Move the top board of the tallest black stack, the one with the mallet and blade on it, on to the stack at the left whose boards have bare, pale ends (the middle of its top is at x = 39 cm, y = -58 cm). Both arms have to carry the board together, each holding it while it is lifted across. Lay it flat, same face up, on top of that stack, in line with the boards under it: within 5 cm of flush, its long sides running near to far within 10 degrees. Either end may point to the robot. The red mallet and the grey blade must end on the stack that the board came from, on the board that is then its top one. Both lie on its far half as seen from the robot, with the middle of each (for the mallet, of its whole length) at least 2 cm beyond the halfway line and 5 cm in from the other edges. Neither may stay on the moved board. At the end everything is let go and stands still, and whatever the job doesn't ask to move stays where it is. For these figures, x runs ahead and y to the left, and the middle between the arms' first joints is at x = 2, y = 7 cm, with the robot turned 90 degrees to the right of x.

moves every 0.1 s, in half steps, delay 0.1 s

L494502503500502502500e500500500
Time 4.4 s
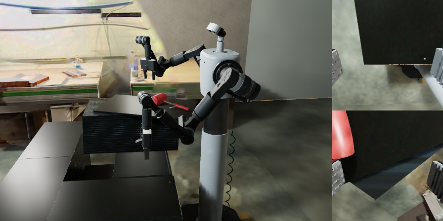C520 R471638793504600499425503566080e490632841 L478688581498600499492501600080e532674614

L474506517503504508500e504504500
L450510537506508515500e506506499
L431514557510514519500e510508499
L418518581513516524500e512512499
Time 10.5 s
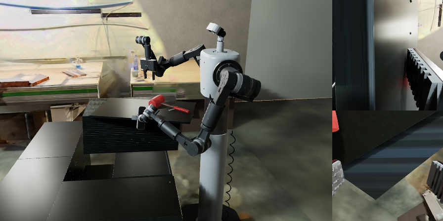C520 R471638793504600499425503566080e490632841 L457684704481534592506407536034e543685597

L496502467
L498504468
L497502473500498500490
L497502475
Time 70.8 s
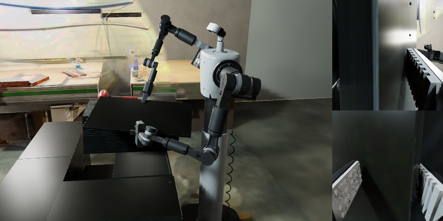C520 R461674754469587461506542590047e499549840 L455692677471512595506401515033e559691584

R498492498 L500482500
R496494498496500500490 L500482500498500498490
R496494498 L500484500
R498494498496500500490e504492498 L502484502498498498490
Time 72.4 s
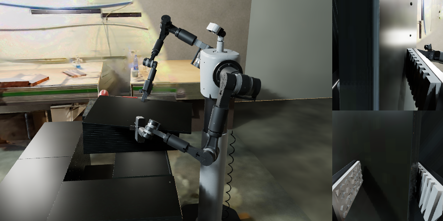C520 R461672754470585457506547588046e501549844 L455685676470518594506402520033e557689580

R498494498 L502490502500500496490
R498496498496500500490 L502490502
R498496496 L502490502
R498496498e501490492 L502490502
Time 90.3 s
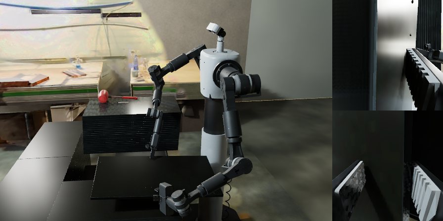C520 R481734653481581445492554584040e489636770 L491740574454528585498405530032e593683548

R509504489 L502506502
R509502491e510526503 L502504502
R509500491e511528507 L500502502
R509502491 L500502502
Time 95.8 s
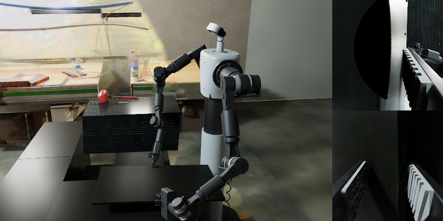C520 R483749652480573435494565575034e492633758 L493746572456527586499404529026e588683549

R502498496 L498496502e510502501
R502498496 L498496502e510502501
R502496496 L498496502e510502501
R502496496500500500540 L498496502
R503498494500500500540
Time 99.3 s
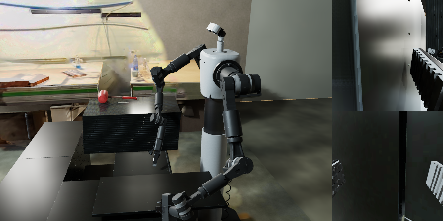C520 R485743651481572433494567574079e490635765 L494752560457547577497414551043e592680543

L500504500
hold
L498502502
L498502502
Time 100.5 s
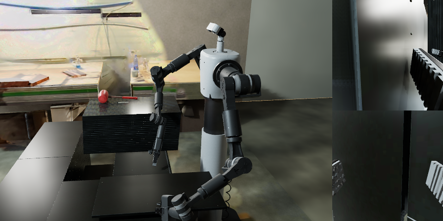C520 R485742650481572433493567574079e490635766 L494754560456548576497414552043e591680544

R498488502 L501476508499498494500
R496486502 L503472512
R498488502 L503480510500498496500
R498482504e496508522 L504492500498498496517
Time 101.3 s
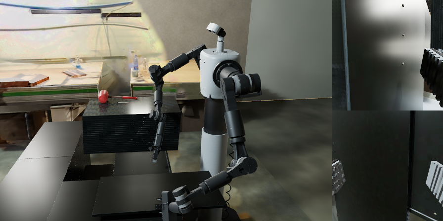C520 R485736652482572433494567574079e488634771 L495750560457553573495417556061e596679542

R498482504e496506520 L504498484
R499480508e495508526 L507498477
R497478508 L505496470
R500500500 L500500500500500500500
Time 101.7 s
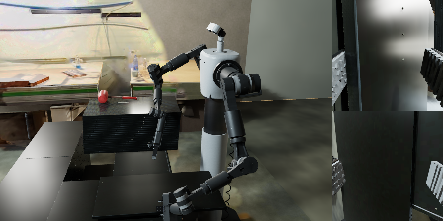C520 R485731653481572433493567574079e487633774 L496751556458554573495418558062e597679541

R500500500 L500500500500500500500
R500496502 L504498498
L500500496
hold
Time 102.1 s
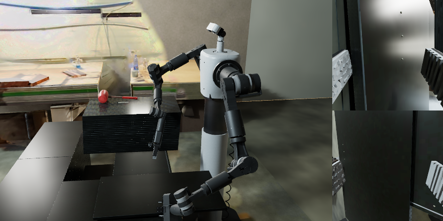C520 R485731653482572433494567574079e486633775 L496751555457554572497419559063e596678540

L496502500
L498502500
L498502500
L498502500
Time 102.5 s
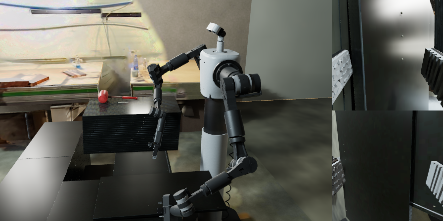C520 R485731653482572433494567574079e486633775 L496752554458554573496419558063e596678540

L498502500
L498502500
L498504500
hold
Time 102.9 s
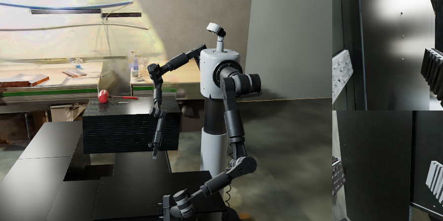C520 R485731653482572433494567574079e486633775 L496753554457554573496419558063e595678540

L498502502
hold
R501482506 L505484476502496496500
R501464512 L509468451502494496500
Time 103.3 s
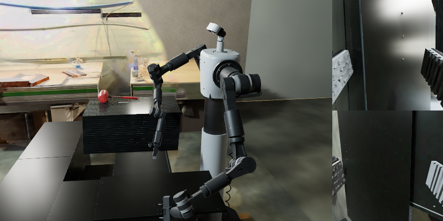C520 R485730654482572433494567574079e486632775 L497753554458554573496419558062e595678540

R500444520 L530450451502496496500
R499432524 L551442461
R495426526 L567434479500498496508
R495426526 L571424492500498496508
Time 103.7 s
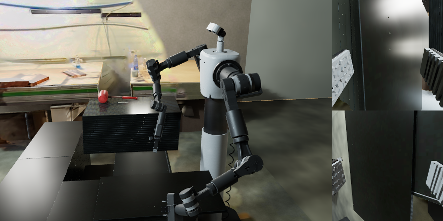C520 R486719658482572433494567574079e482625780 L503742546457553573496418557063e603674536

R495428526 L577420496500498498507
R497428526e486454537 L577420496
R497428526e488452535 L575424498500498496506
R497426528 L575422498500498496505
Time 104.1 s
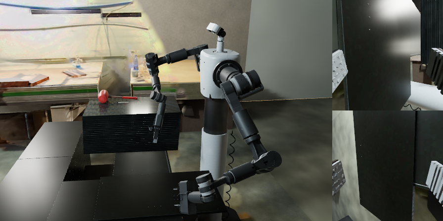C520 R486705663482572433494567574079e479615787 L517724546456553573496418557074e621669535

R496442522 L561438499500498496505e557484512
R494456515 L547454497e541492513
R497476508 L522476498
R498490502 L508494499
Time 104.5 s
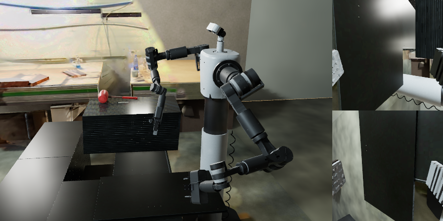C520 R486694667482572433494567574079e477607791 L528712545457553573496418557080e632665536

hold
hold
hold
L506508515506498499500e507502507
L529530549516496502500e531508528
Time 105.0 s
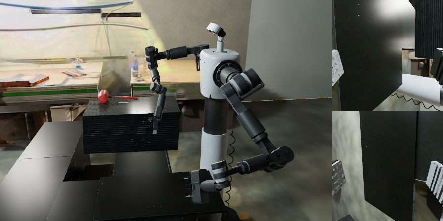C520 R486693667481572433494567574079e477606792 L529712546456553573495418557080e634665538

L560556591530492505500e564514557
L591574627542484507500e595512587
L613578645546470505500e620500612
L630574649544456503500e636480634
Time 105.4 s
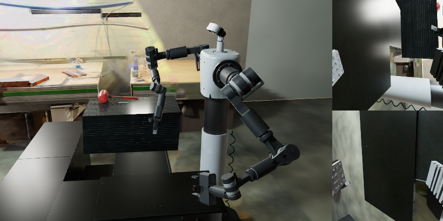C520 R486693667481572433494567574079e477606792 L541722566447532578498407537080e648666550

L643566641541444496500e640458648
L646556621533436490500e630438653
L645550605524432481500e616420654
L639542586517438474500e593412641
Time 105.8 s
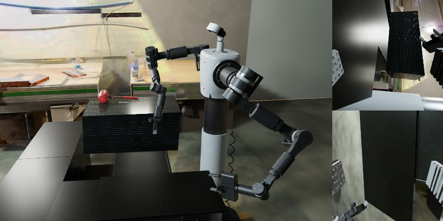C520 R486693667481572433494567574079e477606792 L568735592418516555488401510080e674658579

L625534568511446473500e569414620
L599526549507458477500e546430594
L563514533504476484500e524456557
L527504515503490494500e509480523
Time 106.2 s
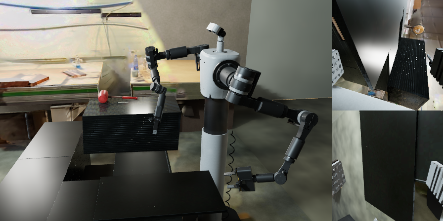C520 R486693667481572433494567574079e477606792 L590741604407527526471404498080e687643600

L506500503
hold
hold
hold
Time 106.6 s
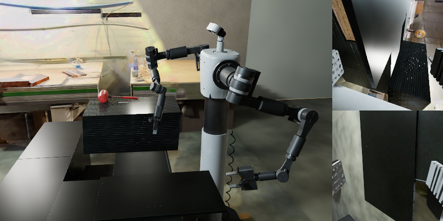C520 R486693667481572433494567574079e477606792 L592741605407529523470405497080e687643603

L477524506e488526499
L426578518e456582501
L380608529e425624502
L386584528e432602500
L442532512e466546500
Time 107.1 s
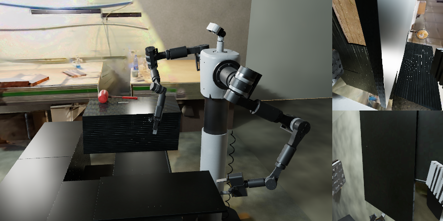C520 R486693667481572433494567574079e477606792 L577757608407529523469405497080e679656603

L484506502
hold
hold
hold
L502500500500500500483
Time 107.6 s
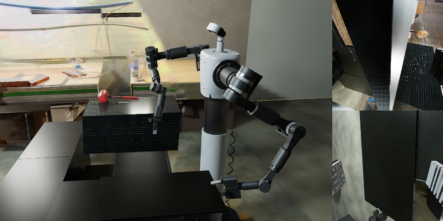C520 R486693667481572433494567574079e477606792 L572759610407528523470405497080e675662603

L506500501500500500483
L508502501500500500461
L510504501500500498466
L506502501500500498460
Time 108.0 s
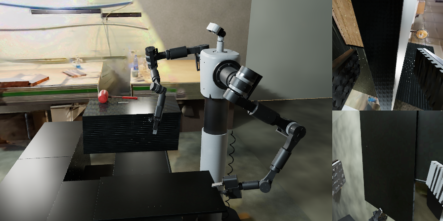C520 R486693667481572433494567574079e477606792 L573760610407529523470405496042e675662603

L504500500500500500472e498500518
L502500500500500500479e498502518
L498500500498500500479
L500500500500500500479
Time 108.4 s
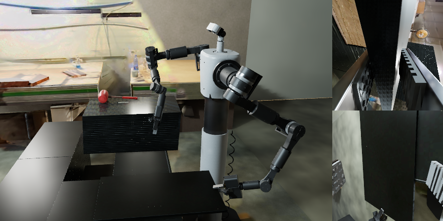C520 R486693667481572433494567574079e477606792 L573760610407529523470405497022e676661605

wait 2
L500488500
L500478500
L484474498
L468472494
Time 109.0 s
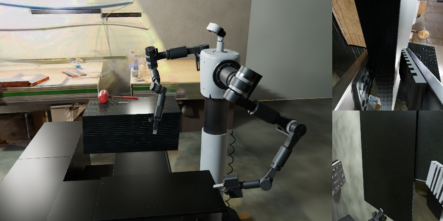C520 R486693667481572433494567574079e477606792 L574758610408531523468405497022e677660605

L464480494
L468490494
L468496494
L468496494
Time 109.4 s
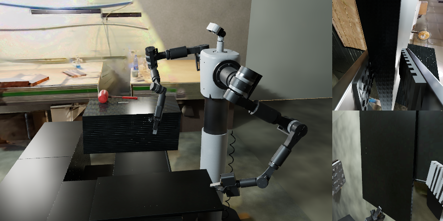C520 R486693667481572433494567574079e477606792 L568756608408531523467406497022e677660603

L466496494
L466496494
L472496497
L472496497
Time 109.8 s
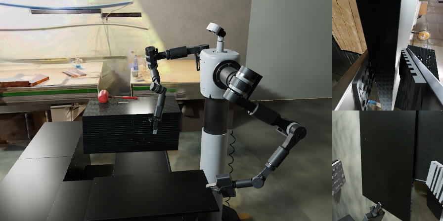C520 R486693667481572433494567574079e477606792 L562756607408531523467406497022e675662601

L470496495
L468494494500502502490
L466494496
L466496494
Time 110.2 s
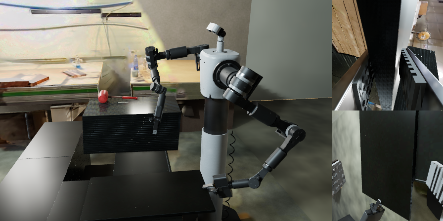C520 R486693667481572433494567574079e477606792 L557756606408531523467406497022e673664599

L468496494
L474494497
L472494497
L470496495
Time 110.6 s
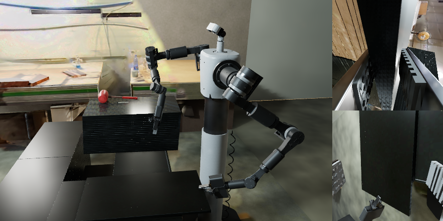C520 R486693667481572433494567574079e477606792 L552756605408531523467406497022e671666596

L466496494
L466494496
L466494496
L468496494
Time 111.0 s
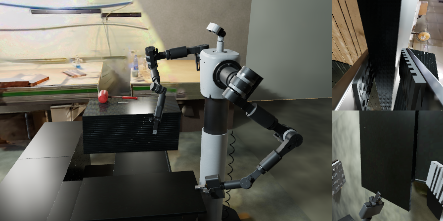C520 R486693667481572433494567574079e477606792 L546756604408531523467406497022e669669594

L472496495
L472494497
L470494497
L466494494e483514476
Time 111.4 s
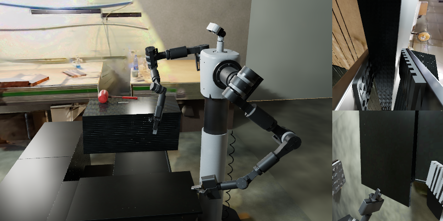C520 R486693667481572433494567574079e477606792 L540756603408531523467406497022e666671591

L466494494e481514474
L468496496500504502490
L468496496
L472496495
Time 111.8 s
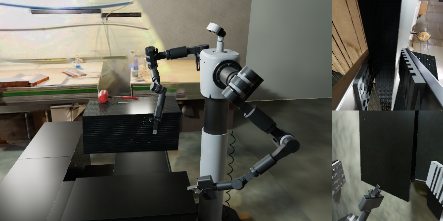C520 R486693667481572433494567574079e477606792 L534756602408531524468405497021e663674587

L472496495
L470496495
L466496496
L466496496
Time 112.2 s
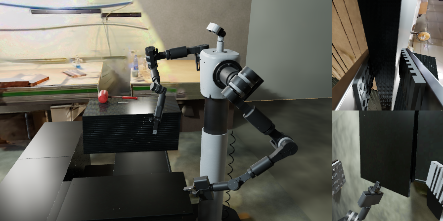C520 R486693667481572433494567574079e477606792 L529756601408531524468405497022e659676584

L466496494
L470496495
L478502498
L484512498
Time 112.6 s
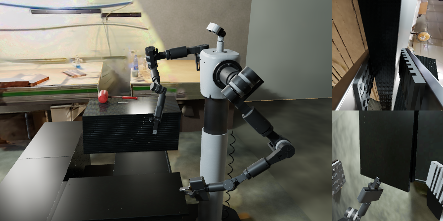C520 R486693667481572433494567574079e477606792 L524757599408531524468405498022e656678582

L492514499502500500509
L494510499
L496504500500500502528
L498502500500500502526
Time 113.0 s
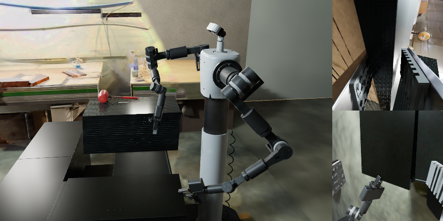C520 R486693667481572433494567574079e477606792 L522759600408530525468405497031e653680582

L510498497500500500522
L523494492500500500510
L521496492
L531482491
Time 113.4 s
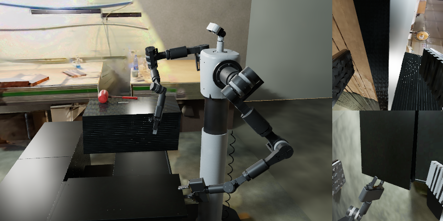C520 R486693667481572433494567574079e477606792 L524758599408529525469405497060e655679582

L543466491
L553448490
L555434492
L547442495
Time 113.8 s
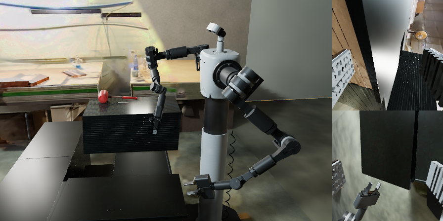C520 R486693667481572433494567574079e477606792 L532749598407528525470405498060e663672581

L537456496
L521476496
L508494499
hold
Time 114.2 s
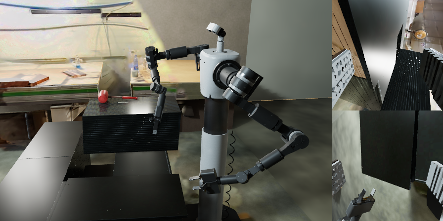C520 R486693667481572433494567574079e477606792 L539742597408529525470405498060e670664580

hold
hold
hold
hold
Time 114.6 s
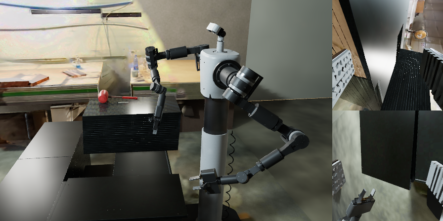C520 R486693667481572433494567574079e477606792 L539742597408529525469405498060e670664580

hold
hold
hold
hold
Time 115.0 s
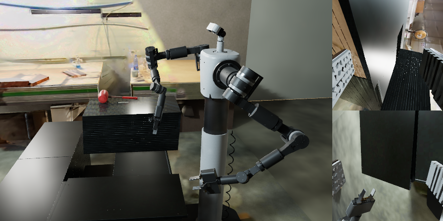C520 R486693667481572433494567574079e477606792 L539742597408529525470405498060e670664580

hold
hold
hold
hold
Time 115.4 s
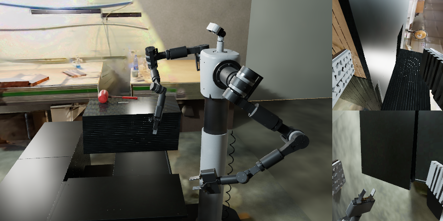C520 R486693667481572433494567574079e477606792 L539742597408529525470405498060e670664580

done
